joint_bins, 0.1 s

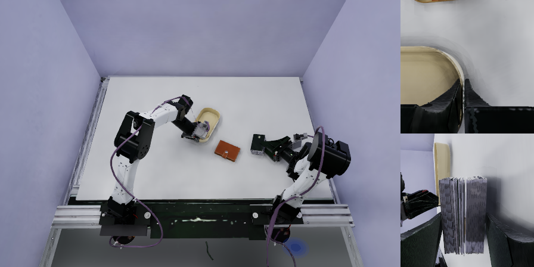R joints -31 110 17 62 -60 51, 308 -297 39, 81 54 -25, -9 -30 -95, 47. L joints -28 127 91 -47 45 89, 344 14 23, -25 -67 -70, -88 46 -12, 3. Camera -164 13 953, 50 -1 -86, 0 -100 1

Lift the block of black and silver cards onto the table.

127 128 128 127 128 128 22 128 128 128 128 128 128 0
